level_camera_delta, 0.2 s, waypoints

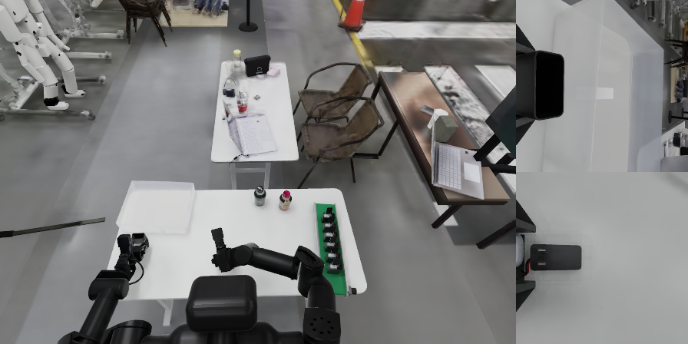R -132 1261 480, -14 93 35, 95 2 31, 47. L -531 1258 560, -7 51 86, 100 0 8, 56. Camera 1307, 2 78 62, 100 -3 0

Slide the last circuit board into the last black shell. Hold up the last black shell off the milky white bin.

R509479501507496506456 L526488490500511500459
